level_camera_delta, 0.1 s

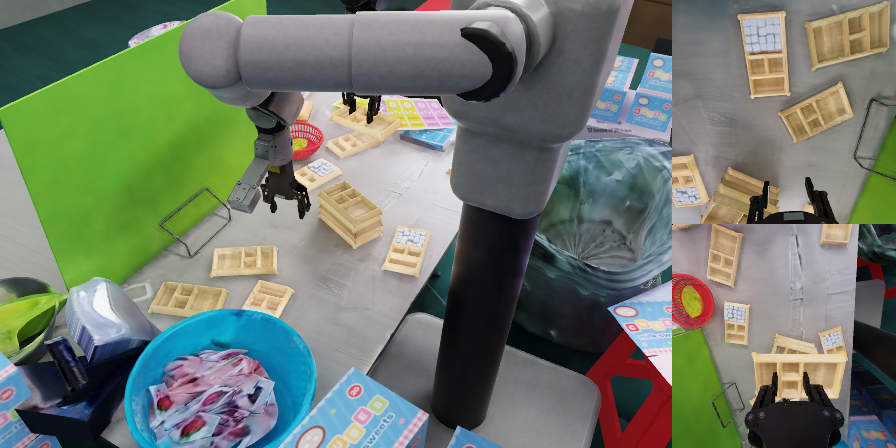R 47 605 1078, 1 100 0, 78 -1 -62, 35. L -102 746 946, 6 99 14, -93 0 38, 53. Camera 849, 0 64 77, 100 1 0

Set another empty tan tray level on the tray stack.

R484500472500506501488 L480507488497489501501
